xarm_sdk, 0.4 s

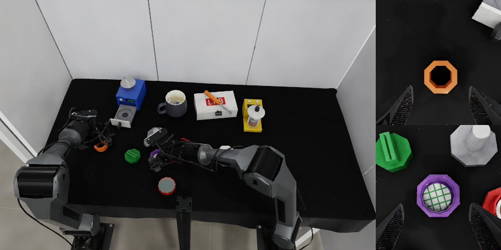R 263 90 54, 40 37 -84, 68 -73 0, 73. L 311 329 67, 34 10 -94, 28 -96 0, 64. Camera -243 -19 961, 58 1 -81, 2 -100 0
right.set_servo_cartesian([263.4, 89.5, 54.2, -179.9, -32.9, 42.7])
right.set_gripper_position(623)
left.set_servo_cartesian([311.3, 329.0, 67.1, -180.0, -20.4, 16.0])
left.set_gripper_position(542)

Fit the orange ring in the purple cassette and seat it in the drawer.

right.set_servo_cartesian([263.5, 89.5, 54.1, -180.0, -32.9, 42.8])
right.set_gripper_position(632)
left.set_servo_cartesian([325.9, 332.5, 28.2, -179.9, -20.0, 15.8])
left.set_gripper_position(527)
